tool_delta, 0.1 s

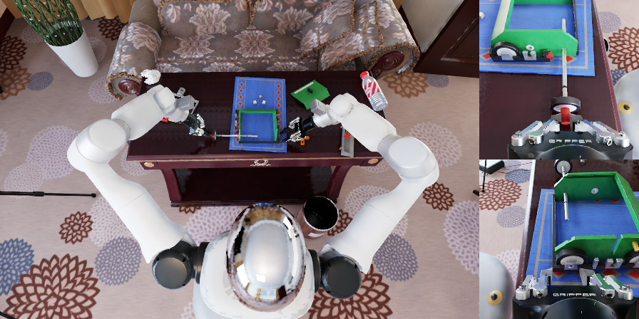R 189 1029 641, -67 74 1, 2 0 100, 41. L -124 1025 648, 53 85 2, 0 3 -100, 14. Camera 1054, 0 89 46, 100 -1 0

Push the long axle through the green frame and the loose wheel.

R500500500500500500498 L515501510499501501486
